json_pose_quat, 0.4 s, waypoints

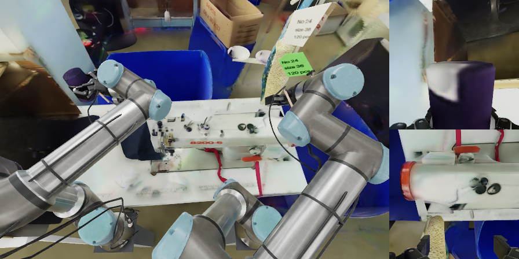R 375 -352 883, 50 -1 -87, -2 100 -2, 88. L 478 401 883, 32 93 -19, -94 33 6, 71. Camera -82 -25 1459, 52 -2 -86, -1 -100 2
{"right": {"position": [0.375, -0.352, 0.883], "rotation": [0.258, -0.012, 0.966, -0.007], "gripper": 0.088}, "left": {"position": [0.478, 0.401, 0.883], "rotation": [0.508, -0.430, 0.639, 0.386], "gripper": 0.071}}

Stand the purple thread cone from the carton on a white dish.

{"left": {"position": [0.590, 0.323, 0.930], "rotation": [0.609, -0.331, 0.644, 0.323], "gripper": 0.031}}
